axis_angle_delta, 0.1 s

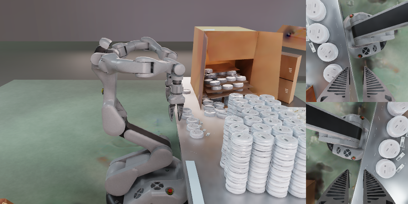R 177 -187 124, 0 0 -100, 98 21 0, 43. L 177 187 125, -1 0 -100, -98 21 1, 42. Base. Camera 14 -1738 809, 1 94 -34, 100 -1 0

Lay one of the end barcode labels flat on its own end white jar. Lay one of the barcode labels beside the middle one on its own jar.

right position: 0.0 0.0 0.0; gripper: 4.4
left position: 0.0 0.0 0.0; gripper: 4.4
base: 1.0 -0.1 0.2
